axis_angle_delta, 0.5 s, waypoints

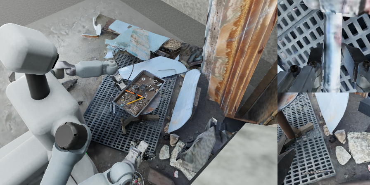R 303 -329 364, 79 22 -57, 26 -97 -2, 101. L 569 219 83, 23 -12 -97, -97 6 -24, 25. Camera -64 -626 1466, 41 43 -80, 74 -67 2

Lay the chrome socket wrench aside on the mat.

left position: -4.4 18.6 -0.2; rotation: 0.02 -0.07 1.00 16.9; gripper: 0.0
